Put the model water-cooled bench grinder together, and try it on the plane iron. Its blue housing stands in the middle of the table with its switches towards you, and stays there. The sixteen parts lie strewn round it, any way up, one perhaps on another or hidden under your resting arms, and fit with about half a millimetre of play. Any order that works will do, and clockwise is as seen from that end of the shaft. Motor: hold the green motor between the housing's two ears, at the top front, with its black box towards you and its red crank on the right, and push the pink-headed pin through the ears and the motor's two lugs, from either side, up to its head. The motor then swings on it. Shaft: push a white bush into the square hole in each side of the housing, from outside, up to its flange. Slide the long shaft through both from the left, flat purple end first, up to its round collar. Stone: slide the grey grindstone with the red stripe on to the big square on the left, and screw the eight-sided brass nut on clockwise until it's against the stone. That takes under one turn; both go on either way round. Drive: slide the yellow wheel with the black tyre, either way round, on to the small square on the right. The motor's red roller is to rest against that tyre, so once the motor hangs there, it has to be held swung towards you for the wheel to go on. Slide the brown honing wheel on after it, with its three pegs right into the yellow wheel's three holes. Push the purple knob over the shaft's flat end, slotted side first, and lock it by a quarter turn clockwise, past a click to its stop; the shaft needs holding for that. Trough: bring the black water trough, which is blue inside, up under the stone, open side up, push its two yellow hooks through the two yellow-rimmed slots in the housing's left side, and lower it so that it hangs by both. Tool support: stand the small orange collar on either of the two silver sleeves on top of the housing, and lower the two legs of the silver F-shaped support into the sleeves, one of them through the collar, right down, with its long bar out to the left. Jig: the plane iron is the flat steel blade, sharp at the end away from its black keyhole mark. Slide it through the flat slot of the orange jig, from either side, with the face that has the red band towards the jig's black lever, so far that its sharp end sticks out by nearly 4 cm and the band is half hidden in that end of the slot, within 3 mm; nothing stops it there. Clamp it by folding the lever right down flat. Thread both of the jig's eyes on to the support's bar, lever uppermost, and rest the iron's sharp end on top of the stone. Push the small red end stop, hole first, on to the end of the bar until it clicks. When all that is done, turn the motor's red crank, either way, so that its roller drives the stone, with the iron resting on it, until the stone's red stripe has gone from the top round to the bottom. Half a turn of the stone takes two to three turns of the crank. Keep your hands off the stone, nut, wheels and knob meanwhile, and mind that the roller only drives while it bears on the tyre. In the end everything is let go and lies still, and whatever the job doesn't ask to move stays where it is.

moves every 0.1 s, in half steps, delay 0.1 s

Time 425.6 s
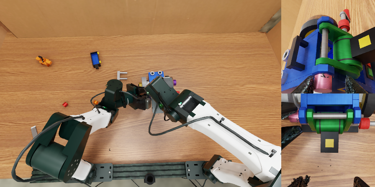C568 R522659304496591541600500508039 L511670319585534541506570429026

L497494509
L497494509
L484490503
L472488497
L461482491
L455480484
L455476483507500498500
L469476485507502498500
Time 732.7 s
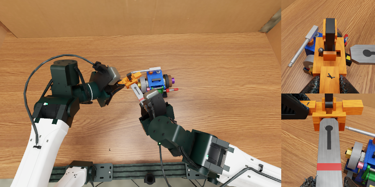C568 R503630293457549575586499550022 L484629310576547544550499413016

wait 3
R502504501
R499508502
R499508502
R499506502
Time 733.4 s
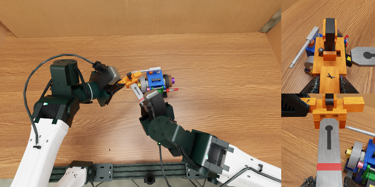C568 R503630293457550575586499550022 L484628310577547544550500413016

hold
hold
hold
hold
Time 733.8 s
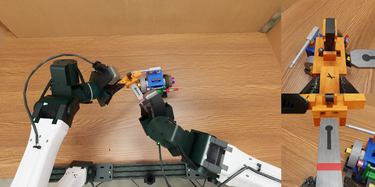C568 R503631293457550575586499550022 L484628310577547544550500413016

hold
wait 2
R499498504
R494498504
R496498507500502500490
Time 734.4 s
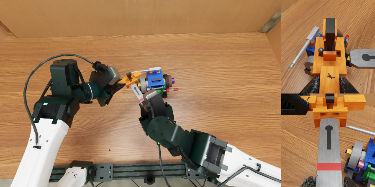C568 R502631293457550575586499550022 L484628310576547544550500414016

R497496509
R496492511
R496490511
R496488511
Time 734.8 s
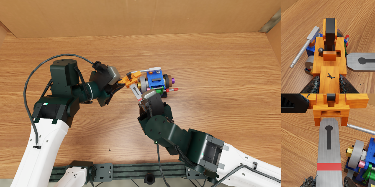C568 R502632293458551575587498550022 L484628310576547544550500414016

R494486511
R492486510
R492484512
R493482508
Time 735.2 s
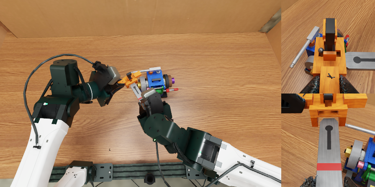C568 R502633295459551576587498549022 L484628310576547544550500414016

R492480506
R492480504
R492480504
R492478504
R492478504
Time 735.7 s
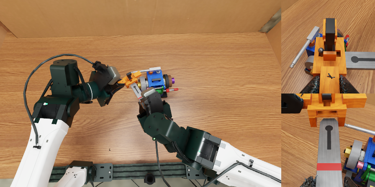C568 R502633295459551576587498549022 L484628310576547544550500414016

R492478504
R495482502
R496488501
R496488499
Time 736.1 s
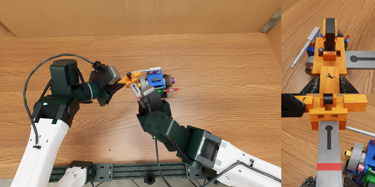C568 R501632296458551575587498549022 L484628310576547545550500414016

R498488499
R498490499
R498490499
R498490499 L501504498
R498492499 L501504498
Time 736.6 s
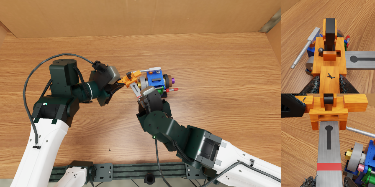C568 R501632296458551575587498550022 L484628310576547545550500414016

R498492499
R498492499 L501504498
R498492499
R498492499
R498492499
R498494499
R498494499 L500504500
R500494500 L500504500
R499494502 L500504500
R499494502 L500504500
R500494500 L500504500
R500494500 L500504500
R500494500 L500504500
R500494500
R500494500 L500504500
R502494494
R502494488
R504494489 L499504502
R507494486
R508496482 L497504501
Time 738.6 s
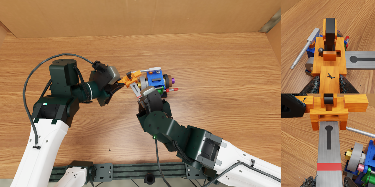C568 R501632295458551575587498550022 L484628310577546544550500413016

R510496478 L497504501
R512498477 L497506503
R511500480 L496508505
R510502484 L494508506499496504490
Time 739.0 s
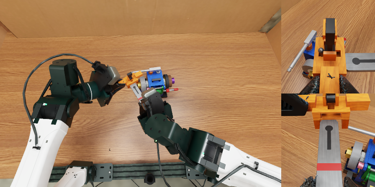C568 R502631294458551575587498550022 L485627309578545543548499413016

R508504488 L494510506498496506490
R508504488 L494510506498496506490
R510504491 L494508506498496506490
R510504491 L494508506499496504490
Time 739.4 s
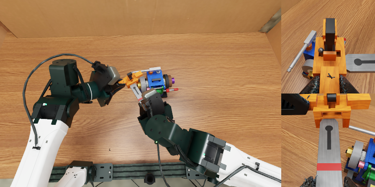C568 R502631293458551575587499550022 L485627309578545543548499413016

R514514496499504496490
R509542505496504486490 L513476487505508491490
R503548503495502484490 L515472486506510489490
R504546501494502485490 L515474486505510491490
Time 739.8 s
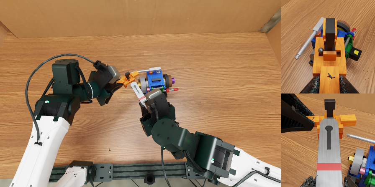C568 R502625292454545577587502550022 L482632312572552546554500416016

R504540499496502488490 L513474487505510491490
R504528499496500492490 L510478491504508493490
R503516499 L506482494504504495490
R503508499 L505488498
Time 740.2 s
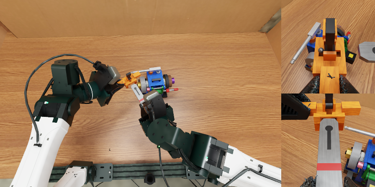C568 R503630292457549576587499549022 L483630310575549544551499414016

R500504500 L502490501
L499494504
L499496504
L499496504
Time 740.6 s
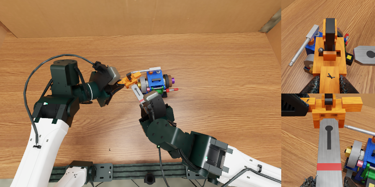C568 R503630292458549576587499549022 L484629310576548544551499414016

L499496504
L499496504
L499498504
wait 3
R499500502
R502500507
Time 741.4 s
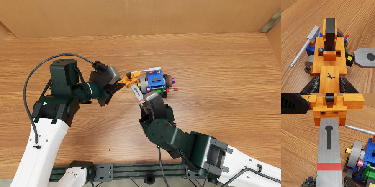C568 R503631292457549576587499550022 L484628310576547544551499414016

R501498509
R500498513499500497490
R498498512
R496492511
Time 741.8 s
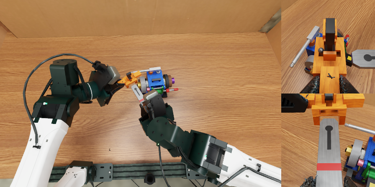C568 R503632292458551575587499550022 L484628310576547544551499414016

R497484509
R497480508
R498480506
R498478506
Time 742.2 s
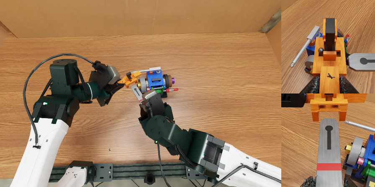C568 R503633293458552574587498550022 L484628310576547545551499414016

R498478506
R498478506
R499482504
R499490502
R499494502
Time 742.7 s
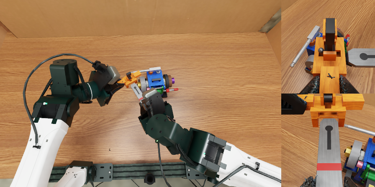C568 R502631294458551575587498550022 L484628310576548545551500414016

hold
hold
hold
hold
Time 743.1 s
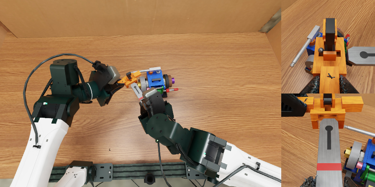C568 R502631294458551575587498550022 L484628310576548545551499414016

hold
L503500499
L505500498500502500490
L506500496
L508500496500504500490
L508500494
L510500495
L511500493
L511500493500504500490
L506500494
